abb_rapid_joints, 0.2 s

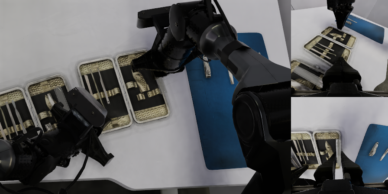R joints 6 112 -66 -2 49 -4, 345 -248 38, 0 1 -100, 24 -97 -1, 13. L joints -66 125 -57 -24 -27 9, 243 -134 18, 46 -64 -61, -76 -64 11, 0. Camera 2 -13 851, 32 -23 -92, -6 -97 22
T_ROB_R: MoveAbsJ [6.3,112.0,-66.1,-1.7,48.8,-3.9], vmax, fine, tool0;
T_ROB_R: g_MoveTo 13.0;
T_ROB_L: MoveAbsJ [-65.5,124.6,-57.3,-24.0,-27.5,8.8], vmax, fine, tool0;
T_ROB_L: g_MoveTo 0.0;

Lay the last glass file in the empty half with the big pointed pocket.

T_ROB_R: MoveAbsJ [7.6,111.3,-66.1,-1.8,49.4,-2.7], vmax, fine, tool0;
T_ROB_R: g_MoveTo 0.0;
T_ROB_L: MoveAbsJ [-65.5,124.8,-57.3,-24.8,-26.3,9.0], vmax, fine, tool0;
